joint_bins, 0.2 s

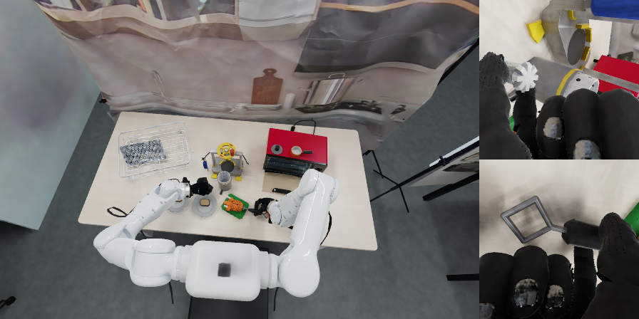R joints 10 -73 -82 -111 66 -2 -44, 312 -114 27, -32 76 -57, -74 17 65, 17, tips 0 -141 190, 5 -168 184, -4 -127 90, 6 -125 86, 10 -127 69. L joints 73 -37 -45 -92 126 -14 40, 420 163 66, 48 5 -88, 25 -96 8, 15, tips -19 146 187, -15 163 177, -11 134 94, -1 132 79, 10 126 67. Camera -47 -36 1305, 46 2 -89, 7 -100 1

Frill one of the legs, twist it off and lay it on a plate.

128 128 128 128 128 128 128 1 128 128 128 128 128 128 128 128 128 128 128 128 128 128 128 143 128 119 112 105 122 101 0 128 128 128 128 128 128 128 128 128 128 128 128 128 128 128
